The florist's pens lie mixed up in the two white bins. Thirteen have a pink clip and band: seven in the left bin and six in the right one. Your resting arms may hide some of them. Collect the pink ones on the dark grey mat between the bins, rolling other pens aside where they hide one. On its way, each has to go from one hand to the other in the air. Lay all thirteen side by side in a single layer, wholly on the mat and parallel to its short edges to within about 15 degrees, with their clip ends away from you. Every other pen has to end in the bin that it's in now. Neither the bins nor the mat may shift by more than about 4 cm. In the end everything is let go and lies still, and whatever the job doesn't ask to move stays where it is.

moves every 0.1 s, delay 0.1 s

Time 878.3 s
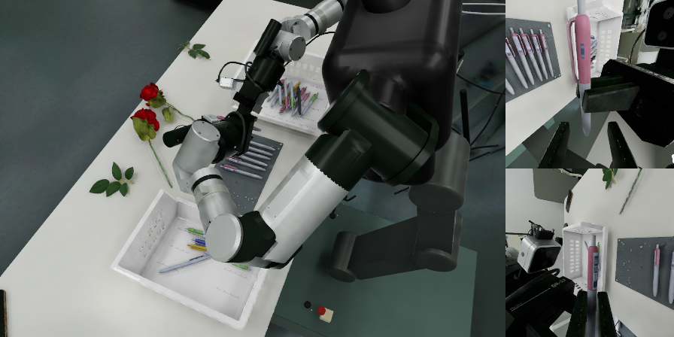C557 R488695415450558435523581554010e570649493 L500692409549552570520415549045e496648310

L498498495
L498498495
L499498496
L499498496
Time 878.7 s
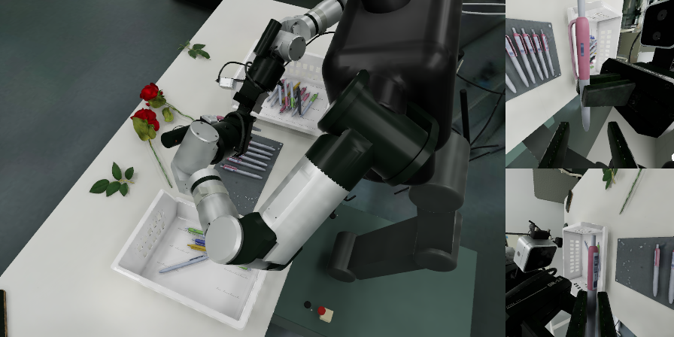C557 R488695415450558435523581554010e570649493 L499691408549552570520415549045e496648309

L499498496
L498498496
L498498496
L499498496
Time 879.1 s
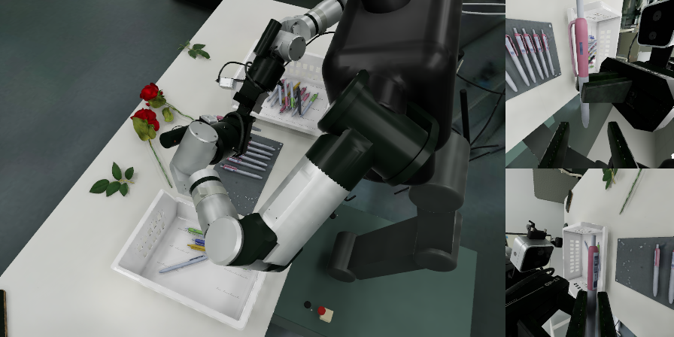C557 R488695415450558435523581554010e570649493 L499690407549552570520415549045e496647308

L499498496
L499498496
L498499496
L498499496
